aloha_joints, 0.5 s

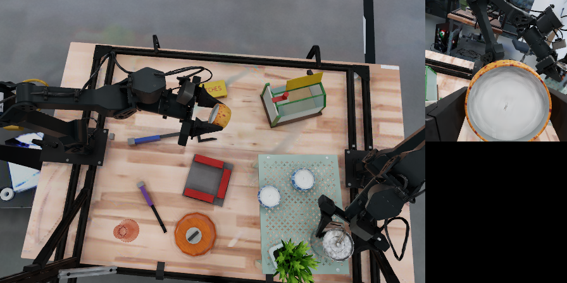R joints 47 44 29 -16 -10 -7, -230 -286 206, -74 44 -51, -50 -87 -1, 79. L joints 13 75 49 19 19 -15, 43 26 304, -10 -98 -15, -95 5 31, 62. Camera -200 25 1005, 25 2 -97, 9 -100 1
[0.227, 1.309, 0.849, 0.328, 0.335, -0.257, 0.77, 0.821, 0.769, 0.514, -0.281, -0.183, -0.130, 0.99]

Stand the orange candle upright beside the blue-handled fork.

[0.244, 1.414, 0.948, 0.040, 0.294, -0.154, 0.61, 0.821, 0.769, 0.514, -0.281, -0.182, -0.129, 1.00]
